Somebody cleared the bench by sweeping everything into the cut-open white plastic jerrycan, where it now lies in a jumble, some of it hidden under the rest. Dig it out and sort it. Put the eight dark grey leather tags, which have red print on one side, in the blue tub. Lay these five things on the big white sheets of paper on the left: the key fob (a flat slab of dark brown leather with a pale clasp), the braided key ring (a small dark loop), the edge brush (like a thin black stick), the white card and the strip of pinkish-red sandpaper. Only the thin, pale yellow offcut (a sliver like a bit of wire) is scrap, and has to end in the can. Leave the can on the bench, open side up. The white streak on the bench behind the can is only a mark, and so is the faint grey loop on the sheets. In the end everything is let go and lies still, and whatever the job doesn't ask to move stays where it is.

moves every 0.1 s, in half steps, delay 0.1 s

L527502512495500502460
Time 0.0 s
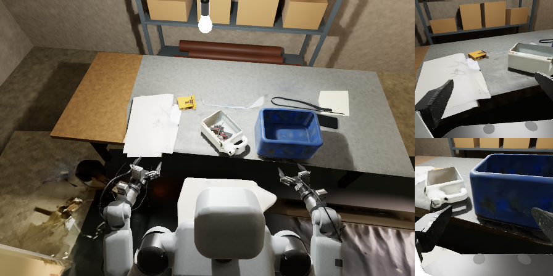C557 R591762381476530592597504524101e598767224 L429754388529523593595499470100e416770233

L555502523490500502460
L587494531489504504460e442496555
L598496536489504506460e402468570
L602500536486506507460
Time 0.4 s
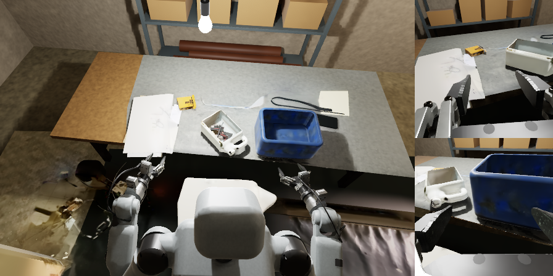C557 R591762381476530592597504524101e598767224 L439755393527531591596498472053e408769242

L601504535484506506473
L595504538485506509489e384420649
L589504540485506509500e412426664
L581504543483506508500
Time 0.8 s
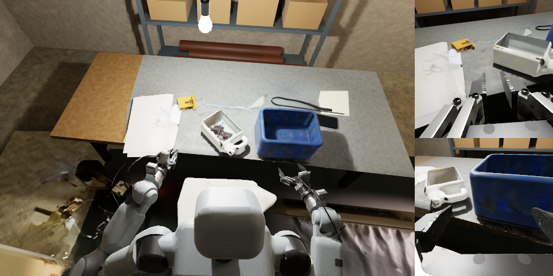C557 R591762381476530592597504524101e598767224 L458756401527542586596498471020e386756267

L574502549483506508500
L570498554485506509500e490438662
L565500556484506510500e503432653
L561502559484504510500
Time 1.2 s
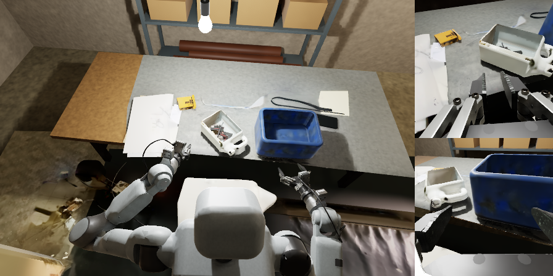C557 R591762381476530592597504524101e598767224 L473758410528555579595497468020e381746299

L565504560482504510500
L570510563482502510500e549440634
L566514567482498511500
L570520569480498511500
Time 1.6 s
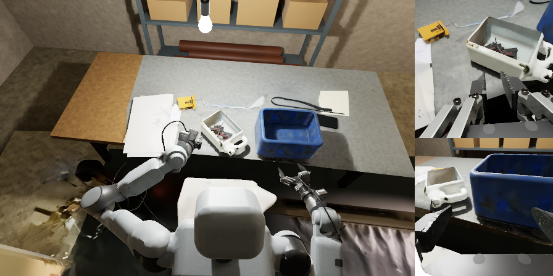C557 R591762381476530592597504524101e598767224 L487761421526567569594498466020e389735327

L571524572478496510500e584440611
L569528575477494512500e592428603
L569526580477494512500
L555522569482494510500
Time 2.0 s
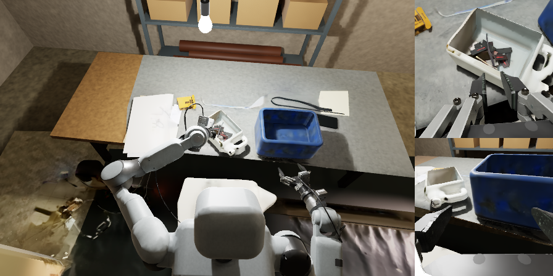C557 R591762381476530592597504524101e598767224 L503767433521580557595499468020e406725348

L540518558486494507500
L519512531492496503500e537452525
L500500515e509472509
L494500504
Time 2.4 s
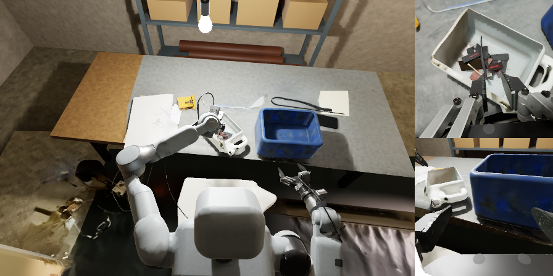C557 R591762381476530592597504524101e598767224 L511770442516585551595499470020e420715358

hold
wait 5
L502524514489492504500
L507548527480482506500
L510554535477478507500
